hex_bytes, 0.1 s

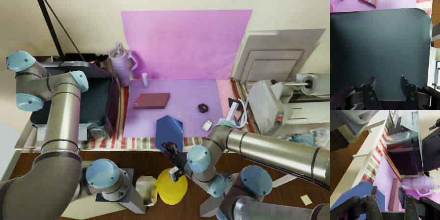R -12 830 337, -60 47 65, -23 -87 43, 44. L -489 717 544, 0 98 21, 2 21 -98, 53. Camera 974, -1 83 56, 100 2 0

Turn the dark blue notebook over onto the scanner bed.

7F67EB7C07E37F581A7F5800800800800800800673
